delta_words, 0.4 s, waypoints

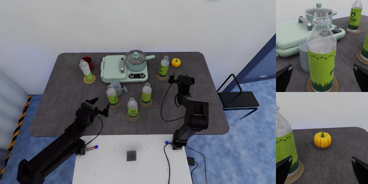R 304 810 656, 12 23 97, 99 0 -12, 87. L -216 810 440, 46 22 86, 88 0 -47, 87. Camera 977, 0 85 53, 100 0 0

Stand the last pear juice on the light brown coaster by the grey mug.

done
